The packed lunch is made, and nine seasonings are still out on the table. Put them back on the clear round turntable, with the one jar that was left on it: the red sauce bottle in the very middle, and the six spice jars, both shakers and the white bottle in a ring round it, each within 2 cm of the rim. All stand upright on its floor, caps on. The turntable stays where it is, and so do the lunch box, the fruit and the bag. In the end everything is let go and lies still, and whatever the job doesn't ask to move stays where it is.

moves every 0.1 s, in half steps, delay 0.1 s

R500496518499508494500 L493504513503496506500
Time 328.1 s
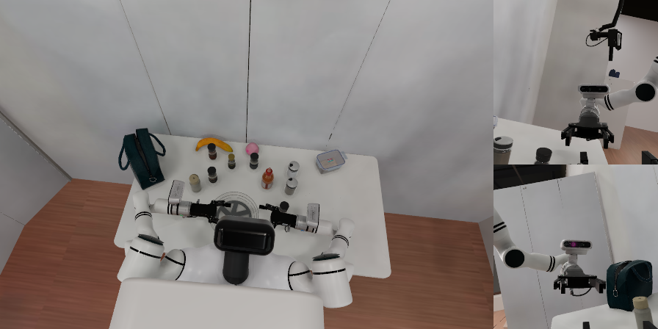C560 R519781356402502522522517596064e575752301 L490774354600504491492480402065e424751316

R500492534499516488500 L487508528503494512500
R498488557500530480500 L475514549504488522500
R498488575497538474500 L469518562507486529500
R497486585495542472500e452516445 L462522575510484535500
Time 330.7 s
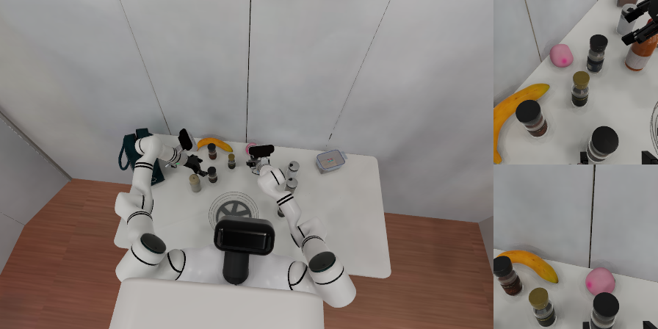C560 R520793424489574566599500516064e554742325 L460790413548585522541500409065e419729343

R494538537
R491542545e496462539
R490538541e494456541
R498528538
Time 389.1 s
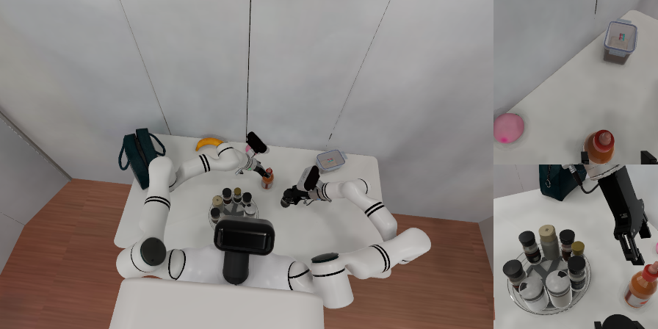C560 R547776375447580529548500588038e614707304 L525781406543585531559500419063e443707357

R467438492
R438436483
R405458474
R388482472
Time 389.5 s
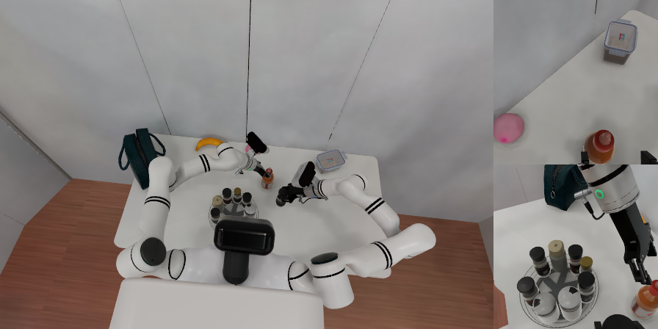C560 R541766372447580528549502587038e615701306 L525781406543585531559500419063e443707357

R375496463502494500490
R374494470504494500490e449524582
R372494468504494500490e431534590
R369496462504492500490
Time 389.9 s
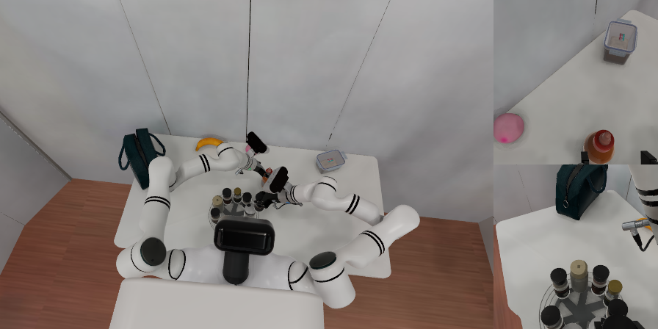C560 R516765365448580529550501587038e606702321 L525781406543585531559500419063e443707357

R369496460504492500490
R369496460504494502490
R381520465502494502490
R396546465502494500490e393566532
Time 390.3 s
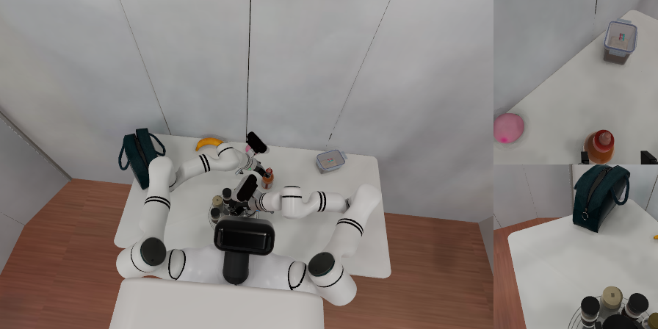C560 R491765359448580529549500587038e587708337 L525781406543585531559500419063e443707357

R441578478e439584497
R470596483
R495600494
R494586497
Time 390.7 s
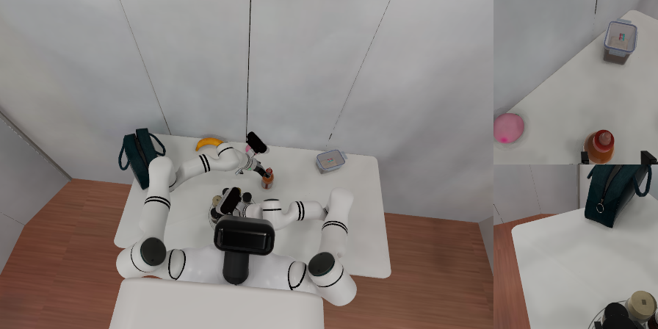C560 R481782356448580529547499588038e576721337 L525781406543585531559500419063e443707357

R496572498
R496562496e502550462
R494548497e500544466
R495542494
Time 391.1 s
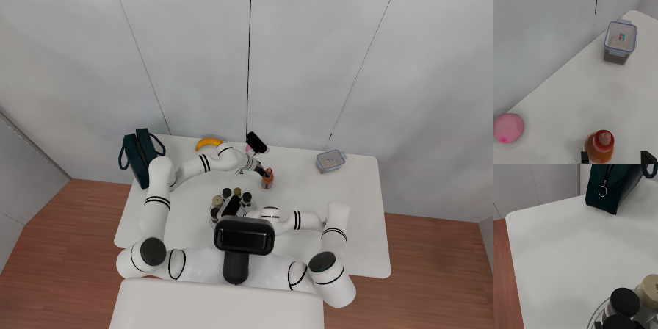C560 R481796356448580529547499588038e577731331 L525781406543585531559500419063e443707357

R496528496
R496518498
R494506499
R496502498
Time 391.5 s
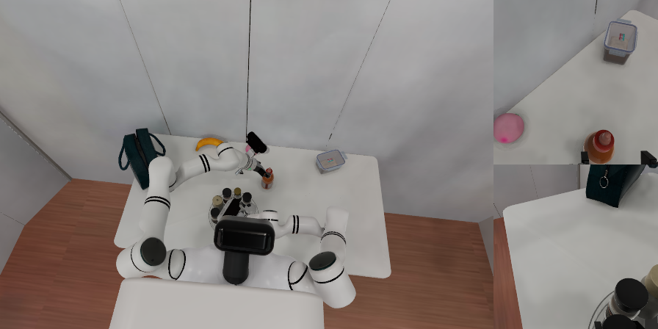C560 R481801355448580529548499588038e577734328 L525781406543585531559500419063e443707357

hold
hold
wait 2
R500500498500500500516 L509516505500500500491
R500500498498500500516 L517532512500500500491
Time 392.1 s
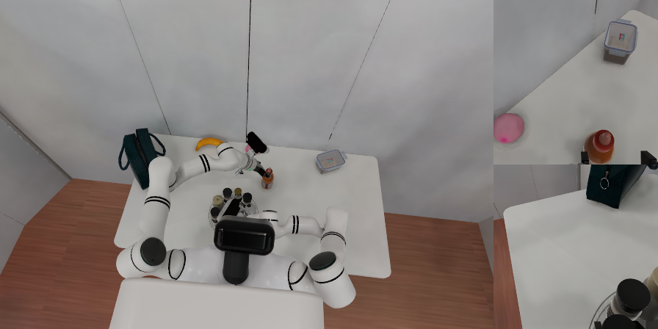C560 R481801356447580529547499588038e577735328 L525781406543585531559500419063e443707357

R500492498498500500514 L528548513500502500493
R500480502 L532556513
R500462504 L531552511
R502452504 L531544509
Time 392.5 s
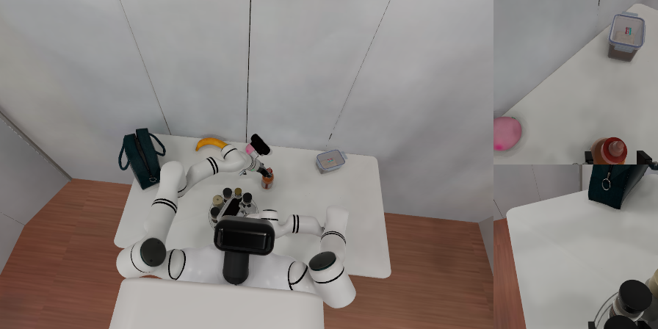C560 R480799355447580528547500588052e577733328 L529791411542585531558501419054e452712355

R510448503 L525528503
R520450502 L518520500
R542454501e538482494 L510510501
R560458499e554482482 L506504499
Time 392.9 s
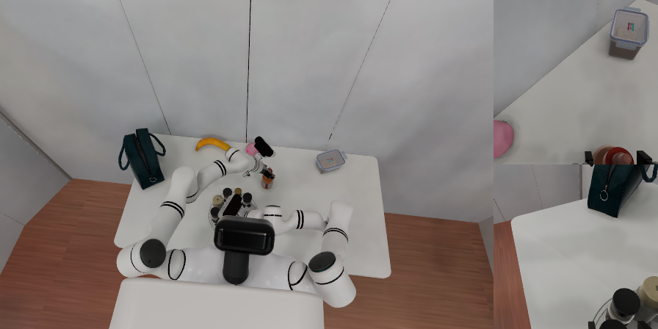C560 R482791354447580528547501588052e578730331 L533796412543585531558501418054e459714352

R582470497500502498512 L506500499500500500460
R592474498502502500512 L504498500500500500460
R595478500502502500508 L504496498500500500460
R592480498 L502494500500500498471
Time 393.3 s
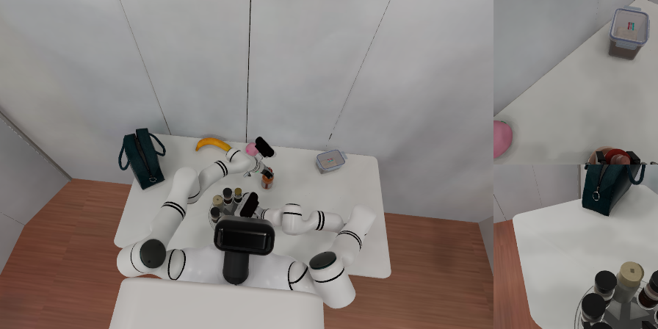C560 R495783353446580528546500589062e592725326 L533797412542585531558501419029e461715352

R578482499 L498476504500500500471
R568486499e552470446 L496460504500500500471
R550488499e535482456 L503432506
R538492498 L499418508
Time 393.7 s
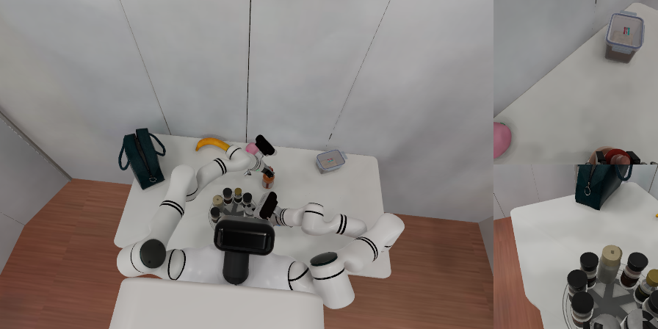C560 R512780352447580528546499589063e606716315 L534792411543585530558499418029e459712353

R518494500 L499408510
R508496503 L499408508
L501424506
L503438506
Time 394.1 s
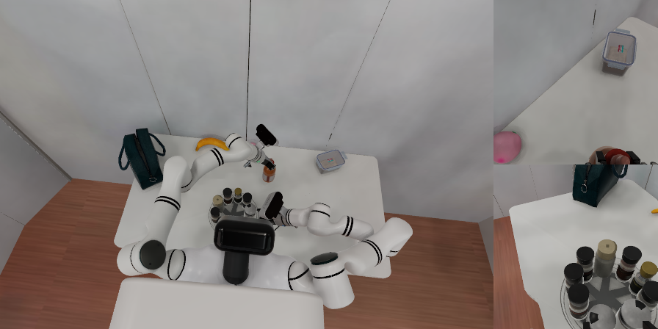C560 R515779351447580528547500588063e609714311 L533775412543585530558500418029e456703356

L502466502
L502484502
hold
hold
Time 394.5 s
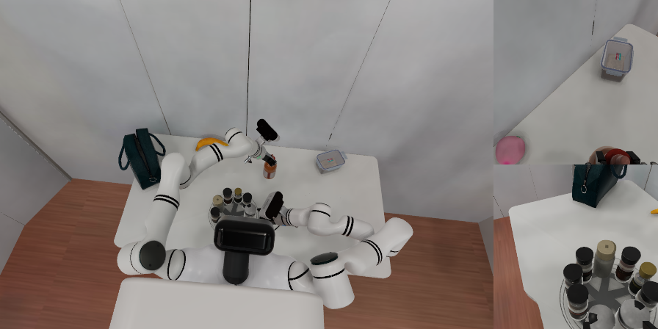C560 R516779352447580529547500588063e609714311 L534770412543585530558500418029e455700357

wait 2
L493480495
L489460487500502500490
L460454462502510500490
L435458437502514500490
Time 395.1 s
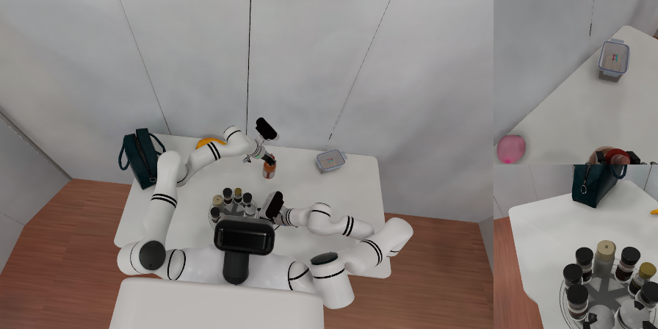C560 R516779352447580529547500588063e609714311 L532765408544585529556500417029e450698357

L409478425500516502490
L403488424502518500490
L404496416500518500490
L404500416500516500490
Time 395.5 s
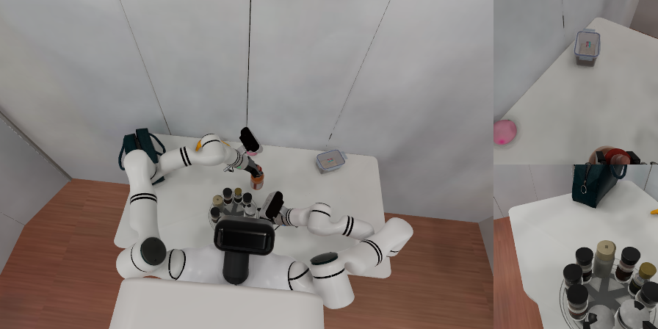C560 R516779352447580529547500588063e609714311 L516760391548585523544500410029e428697356

L406508414500518500490e395522457
L406514416500518500490e398528447
L429552437498512500490
L453582461498506500490
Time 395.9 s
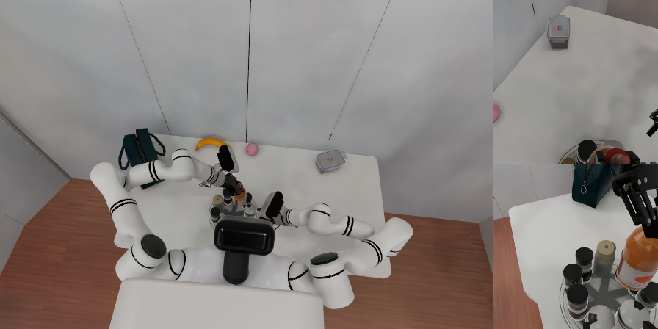C560 R516779352447580529547500588063e609714311 L499763374550585517531500405029e408701348

L480592482
L497588492
L504578500
L504568500
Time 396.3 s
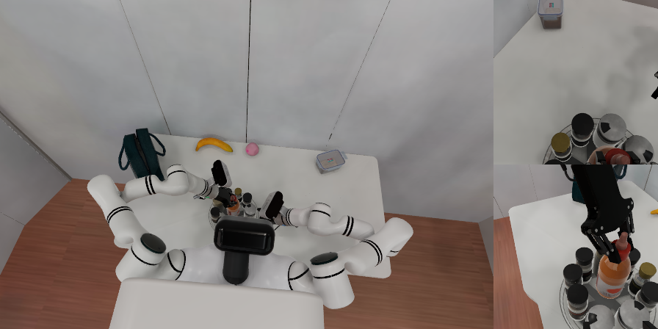C560 R516779352447580529547500588063e609714311 L494780370550585515529500404029e403711342

L504552500
L504544500e506542483
L504530500e507534487
L504520500
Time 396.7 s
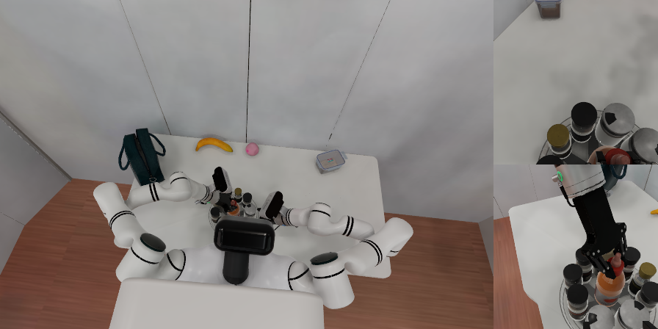C560 R516779352447580529547500588063e609714311 L494791370551585515529500404029e403718340

L502508500
hold
hold
hold
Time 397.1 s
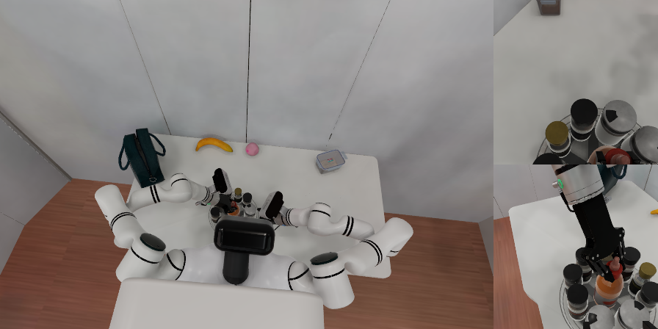C560 R516779352447580529547500588063e609714311 L495793370551585515529500404029e404720339

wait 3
L502500500500500500514
L502500500500500500514
L500492500500500500513
L500482500
L498466502
